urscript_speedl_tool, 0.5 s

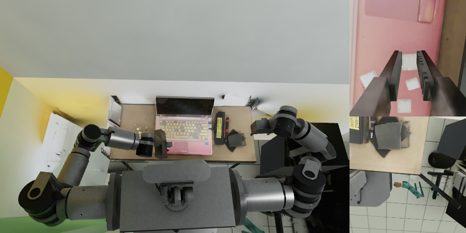R 439 1103 346, -1 100 1, 100 1 6, 78. L -29 1319 323, 31 95 3, 9 1 -100, 14. Camera 1351, 1 93 37, 100 -1 0

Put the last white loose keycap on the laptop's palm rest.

speedl(in_tool([0.000, 0.000, 0.000, 0.00, 0.00, 0.00]), a=5) # right
rq_move(1) # right
speedl(in_tool([0.006, 0.000, -0.019, 0.00, 0.00, 0.00]), a=5) # left
rq_move(175) # left
